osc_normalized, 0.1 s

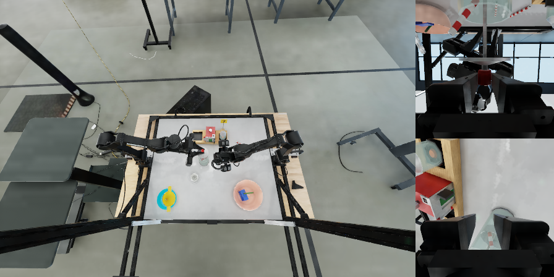R 14 -56 117, 38 37 -85, -90 -7 -43, 25. L 5 51 208, -3 -94 -33, 100 -3 -1, 18. Camera -295 0 1026, 42 2 -91, 0 -100 -3

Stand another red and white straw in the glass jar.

[0.043, -0.155, -0.103, -0.178, 0.122, -0.069, 0.35, 0.000, 0.000, 0.000, 0.000, 0.000, 0.000, 1.00]
